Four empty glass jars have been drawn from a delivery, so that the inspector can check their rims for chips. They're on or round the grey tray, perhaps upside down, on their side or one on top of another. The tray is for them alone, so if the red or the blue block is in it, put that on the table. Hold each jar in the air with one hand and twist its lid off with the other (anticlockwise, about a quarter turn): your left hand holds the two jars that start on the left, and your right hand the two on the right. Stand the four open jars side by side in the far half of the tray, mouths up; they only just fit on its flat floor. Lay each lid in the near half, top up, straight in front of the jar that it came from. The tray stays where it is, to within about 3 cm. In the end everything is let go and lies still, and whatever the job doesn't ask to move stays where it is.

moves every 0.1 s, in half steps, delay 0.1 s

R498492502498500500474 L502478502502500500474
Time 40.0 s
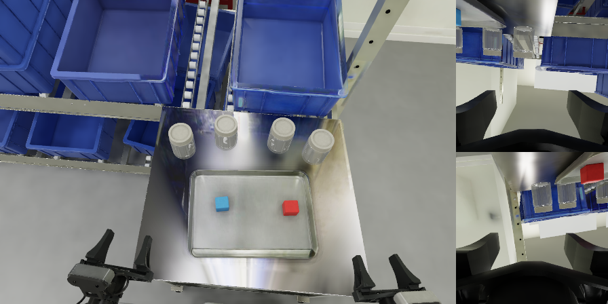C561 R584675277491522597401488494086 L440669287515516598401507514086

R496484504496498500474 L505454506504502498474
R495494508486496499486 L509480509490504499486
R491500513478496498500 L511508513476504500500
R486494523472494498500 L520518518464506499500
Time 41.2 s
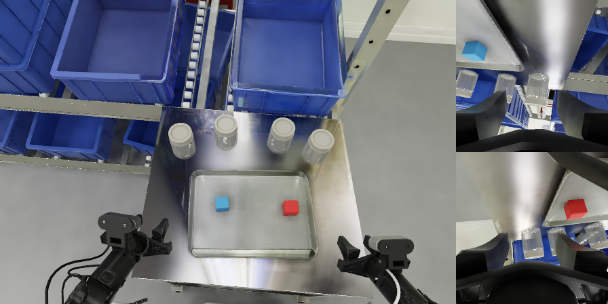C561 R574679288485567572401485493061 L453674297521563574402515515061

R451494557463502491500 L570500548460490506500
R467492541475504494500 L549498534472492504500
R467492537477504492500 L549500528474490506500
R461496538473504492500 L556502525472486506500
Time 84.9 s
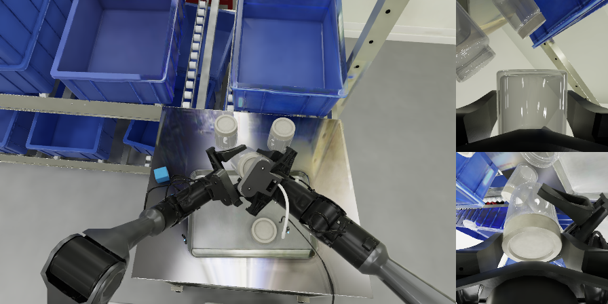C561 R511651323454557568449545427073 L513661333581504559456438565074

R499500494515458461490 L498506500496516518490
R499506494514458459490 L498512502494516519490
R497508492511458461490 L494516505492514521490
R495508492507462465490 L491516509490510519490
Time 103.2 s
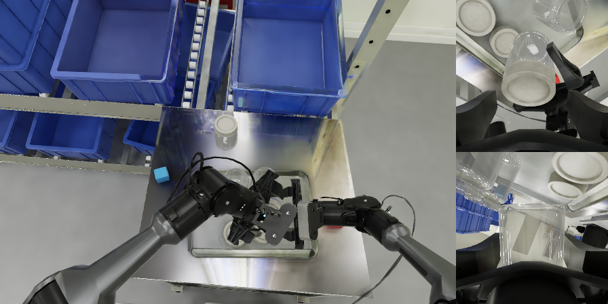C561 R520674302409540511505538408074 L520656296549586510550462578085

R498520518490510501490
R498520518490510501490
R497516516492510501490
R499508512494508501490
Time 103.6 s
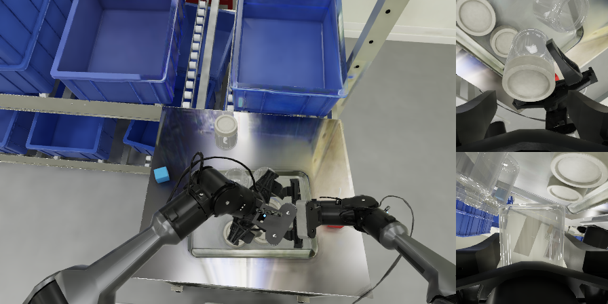C561 R520676303409541512503535406074 L520656296549586510550462578085

R499502506
hold
hold
hold
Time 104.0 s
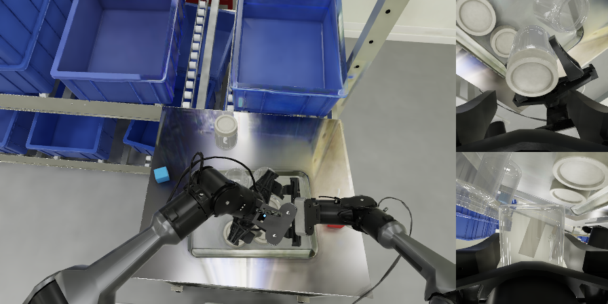C561 R520676304410541514501534406074 L520656296549586510550462578085

hold
L502510504500502498500
L505520510
L507534513500504496500
L510544519
L510544519
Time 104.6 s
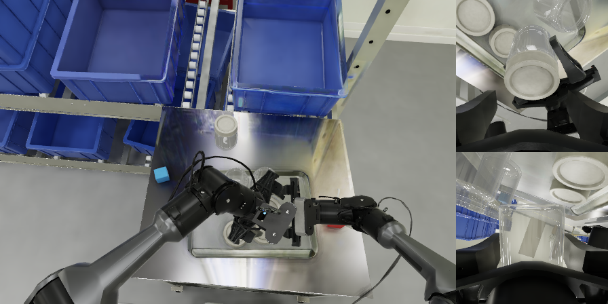C561 R520676304410541513501533406074 L521659297551586508551463578085

L508538517
L505528512
L503520508
L502512504502500498472
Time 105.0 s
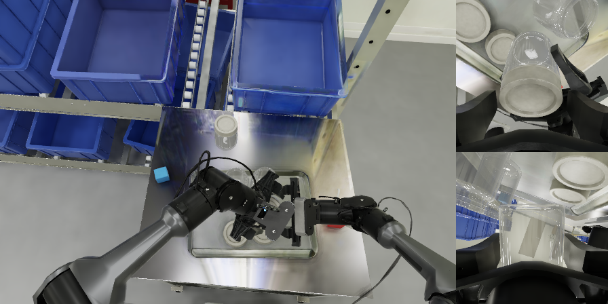C561 R520676304410541513501533406074 L522664299551586508551463578085

L500506502502500498472
L500504502502500500485
L500504502502500500486
L500504502502500500486
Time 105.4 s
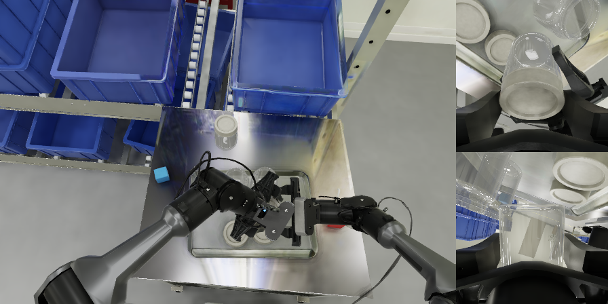C561 R520676304410541514501534406074 L523665299551586508551463578073

L500502504502500498486
R500498500502504502490 L500496502499490494490
R500496500502508504490 L502490502497482490490
R500496498503512506490 L502488502495468486490
R500492500505518508490 L505484506492456483490
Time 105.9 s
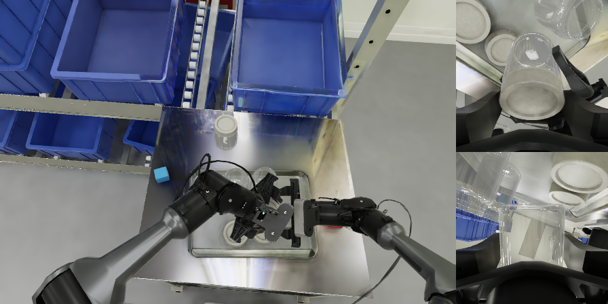C561 R520678303410541515500534406074 L522666299552585509548462579073

R500488504505522510490 L505482512492448479490
R501488506505524512490 L506482518492444477490
R501486508505522512490 L506480522492442475490
R500486504505520512490 L504480520494446476490
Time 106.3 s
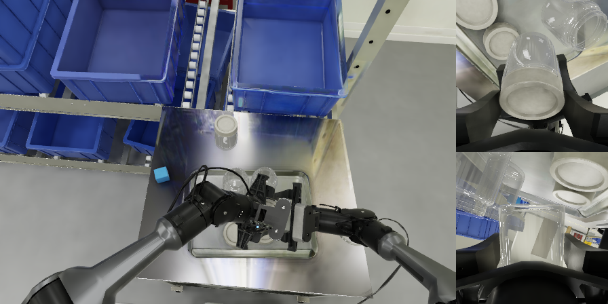C561 R520678304411537525488535407074 L523666299555581518524464590073

R498486498507518509490 L503480516496452478490
R496486496507516509490 L503480514498454480490
R496486496509516509490 L503478512498456480490
R496486496509516511490 L505476512500458478490
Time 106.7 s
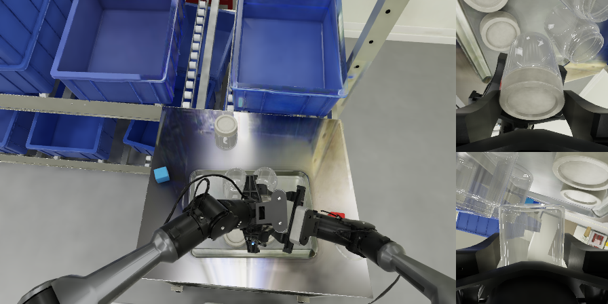C561 R520677305413532538474535410074 L523665300556577530491470595073

R498484498511516511490 L507474511500458478490
R498484498511516509490 L507474509500460478490
R498482500513516509490 L507472507500460478490
R498482500513516509490 L507472505500462478490
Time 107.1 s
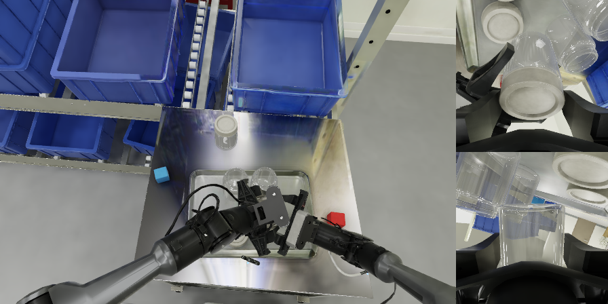C561 R520677305417528549462535415074 L523665301554574540464477590073

R498482500513516509490 L505476506498460482490
R498482502511516509490 L500480504499460484490
R498480502511514509490 L500482504499464488490
R496480500511510507490 L498484504501470490490
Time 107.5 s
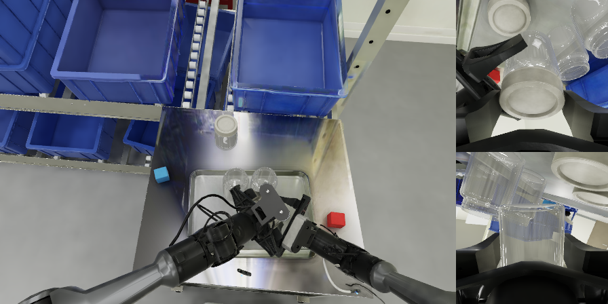C561 R521679306423526558452535420074 L523665301550572548443485581073

R496476500513504507490 L500478502506484495490
R494476499512498505490 L502472500508496499490
R492474497512496505490 L500468498510502501490
R492472499510494505490 L498462496510504503490
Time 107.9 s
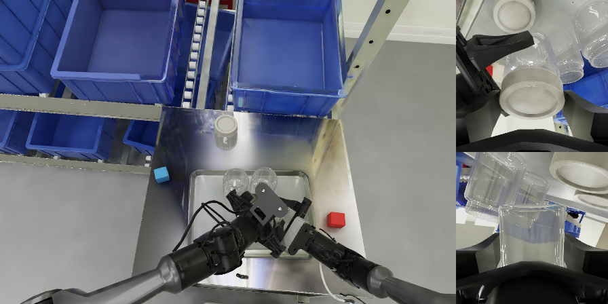C561 R521679306426526562448536423074 L522664301547572552434490574073

R492474499510494505490 L498458496510504501490
R494476499508494505490 L498460496510504501490
R494480499508496503490 L498462498510504503490
R494486499506496503490 L498462500510504503490
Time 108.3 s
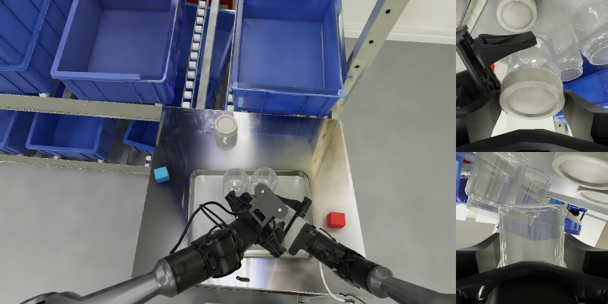C561 R521677306425523562448537423074 L521662299547572551433491574073

R494490499 L498462502510504503490
R496494498 L498466504510504503490
L500472504510504503490
L501476506512504503490
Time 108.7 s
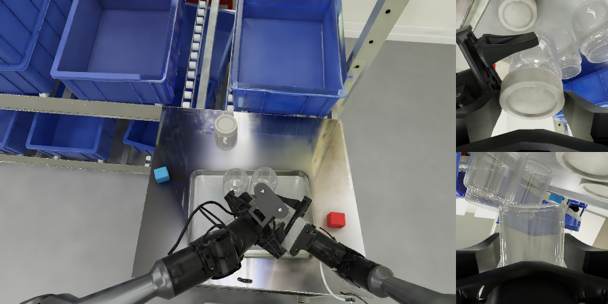C561 R520676306424520561448538423074 L521660298546573551433491574073

L503476506512504501490
L501476508512504501490
L501476508512504501490
L501478510510504501490
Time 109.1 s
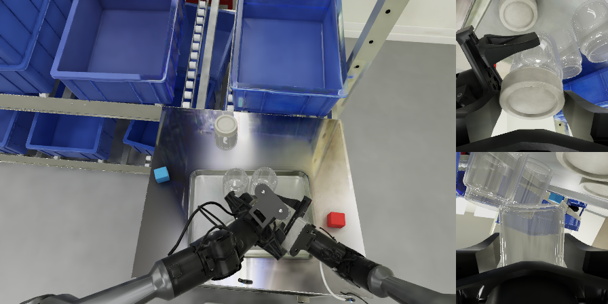C561 R520675306423520561448538423074 L521660298546572551434490574073

R500504500 L501482508508502501490
R500504500 L501488506506502499490
R500504500 L500494502
R500504500
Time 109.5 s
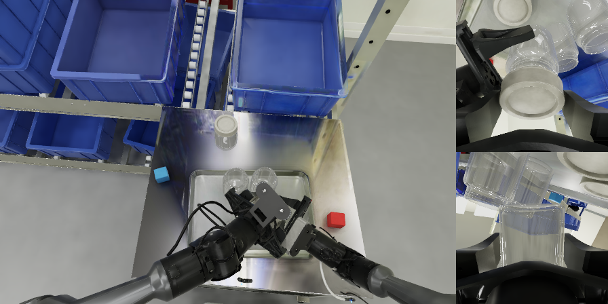C561 R520675306423520561448538423074 L521657299547570554435486574073

R500504498
hold
R502504500
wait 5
R510506501496502500490 L495498490498502502490
R518510502494502503490 L490494481
R537518505486506503490 L485514465491504509490
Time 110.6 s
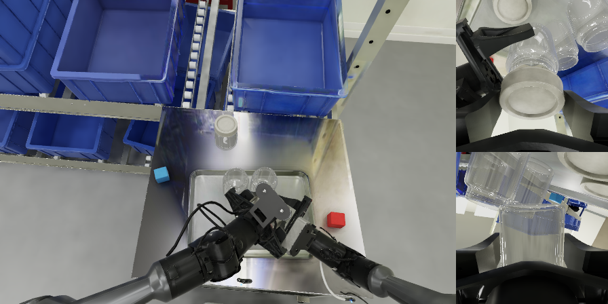C561 R521676306424520562448537424074 L521656298548569554435487575073

R549524504482508506490 L478538454485504517490
R561528505479510508490 L488570457480502524490
R569528504477510510490 L501588466478502528490
R560522503479508512490 L508586477480500528490
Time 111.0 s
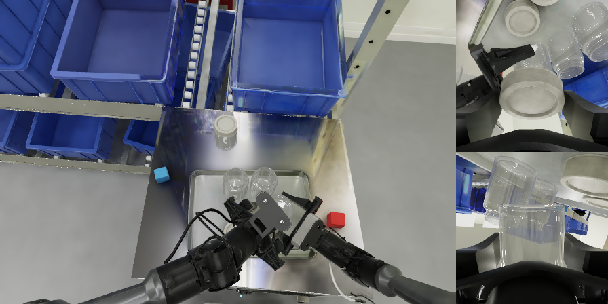C561 R529680308428525564442529424074 L520660293545575549438487577073

R561516509481508514490 L523590486480500526490
R564512516481508516490 L534586493480500524490
R564512520481510516490 L538580495480500522490
R561506533483504514490 L540574500481500518490
